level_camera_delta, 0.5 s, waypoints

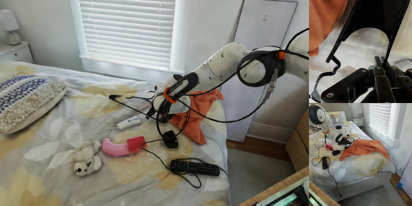R -18 715 874, -42 88 23, -49 -1 -87, 6. Camera 710, 2 58 82, 100 -3 0

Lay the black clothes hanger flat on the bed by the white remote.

R494514499502495499522
